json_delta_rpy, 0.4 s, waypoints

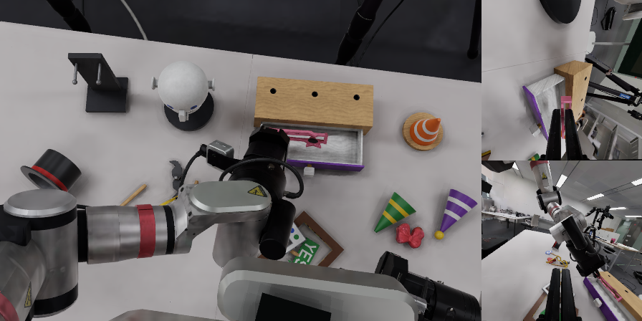R 156 -140 192, 22 97 10, 95 -24 21, 0. L 376 -18 87, 70 -15 -69, 70 2 71, 4. Camera 129 11 934, 24 3 -97, 13 -99 0

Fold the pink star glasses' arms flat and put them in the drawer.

{"left": {"position": {"x": 13.0, "y": 1.9, "z": -30.3}, "rotation": {"roll": 0.0, "pitch": -0.5, "yaw": 0.4}, "grip": 0.00}}
